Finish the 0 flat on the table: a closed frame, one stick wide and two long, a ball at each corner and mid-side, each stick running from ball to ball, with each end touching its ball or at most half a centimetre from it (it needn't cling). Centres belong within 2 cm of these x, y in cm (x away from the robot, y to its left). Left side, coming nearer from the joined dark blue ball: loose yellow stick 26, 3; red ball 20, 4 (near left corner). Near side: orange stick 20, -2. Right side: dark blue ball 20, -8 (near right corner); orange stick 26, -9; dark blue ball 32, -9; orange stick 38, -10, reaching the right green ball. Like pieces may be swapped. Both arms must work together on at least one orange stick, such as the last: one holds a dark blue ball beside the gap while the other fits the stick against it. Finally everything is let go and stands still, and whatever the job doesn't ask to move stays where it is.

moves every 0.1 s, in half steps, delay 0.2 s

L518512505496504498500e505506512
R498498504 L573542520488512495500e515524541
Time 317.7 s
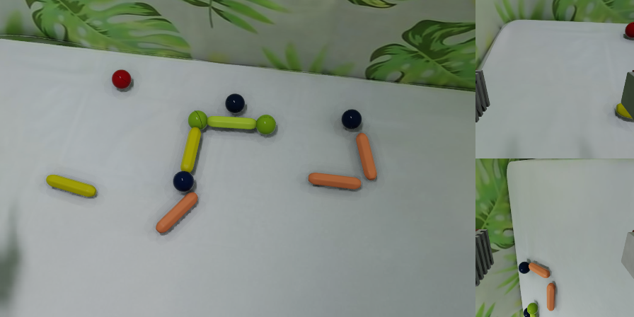C564 R599706312505563578493578438071e553688204 L399706345507538592600499493071e388692207

R498498504 L646566531478526493500e527540579
L708568531474542496500e537546610
L747550517474554502500e544542632
L750528495477562511500e547532639
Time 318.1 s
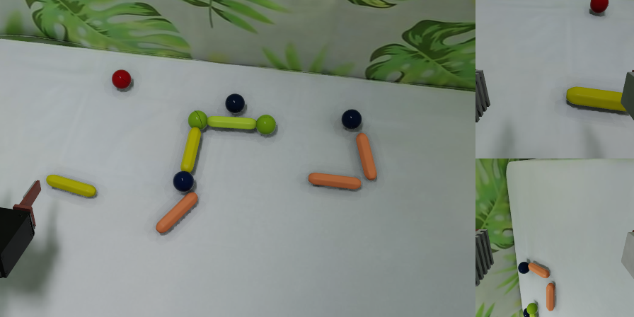C564 R599706312506563578493578438071e553687203 L415715347517547587599495483070e391695214

L717510477485562519500e544516632
L660500470493552520500e535504606
L591498478497532516500e522500565
L532498494498512506500e512498527
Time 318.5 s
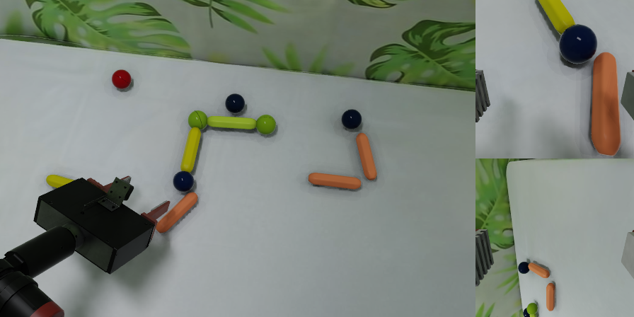C564 R599706312505563578493578438071e553687203 L469723345547564561580497441070e400702242

L506500502
hold
hold
hold
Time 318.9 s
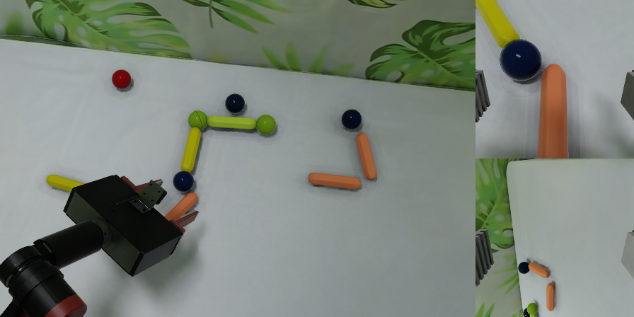C564 R599706312505563578493578438071e553688204 L478722343550567555574499433070e403702249

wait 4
R494502506500496500500e502504506
R476512530500486498500e507512522
R448522559500474494500e513522541
R423528585501460488500e518530561
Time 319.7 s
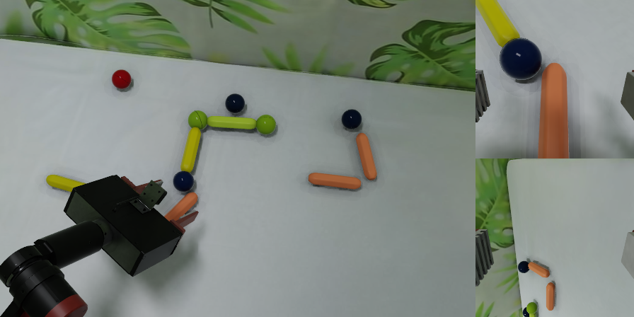C564 R598707313504562578495578438071e554689206 L477722343550567555574499433070e403702249

R400528602501448480500e525532579
R385526613500440472500e530532596
R377524616502432464500e535528610
R378524610503428454500e537520618
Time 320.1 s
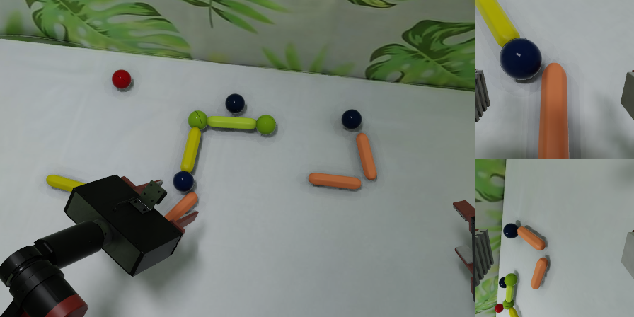C564 R580713332485563576525577441071e558694219 L477722343550567555574499433070e403702249

R394522601503426444500e540508624
R417522591500430438500e540498628
R449520581500436434500e540488622
R480518573500444434500e539480610
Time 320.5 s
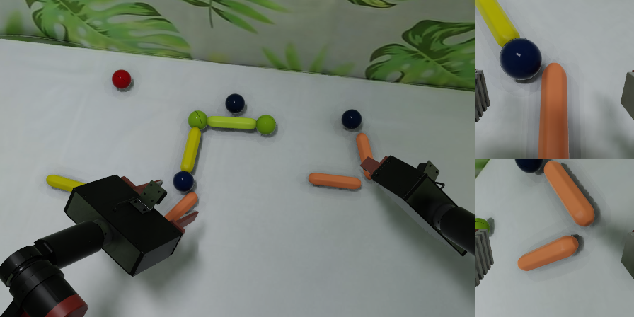C564 R555719354472571564576557470071e566698243 L477722343550567555574499433070e403702249

R506514564498454438500e534474594
R523508553499466446500e529474576
R527502540500476460500e521478555
R519500523499486476500e512486533
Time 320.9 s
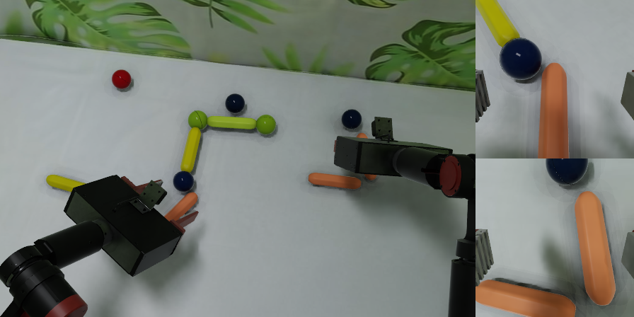C564 R551723368485583554599515505071e573694265 L477722343550567555574499433070e403702249

R509500509500496492500e505494514
hold
hold
hold
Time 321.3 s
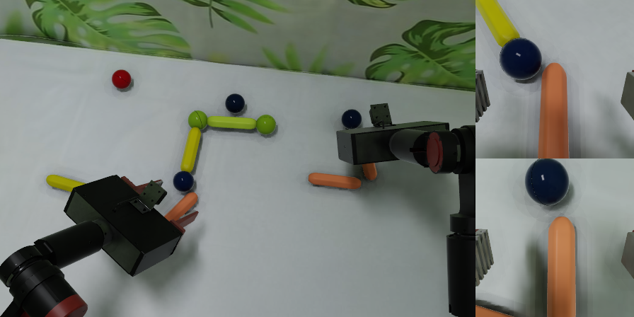C564 R554723372493585552599500513071e576691272 L477722343550567555574499433070e403702249

hold
R500508500500500500469 L498510500500500500468
R502516500500500500469 L498518500500500500468
R502518500500500500478 L500518500500500500478
R502516498500500500490 L500516500500500500490
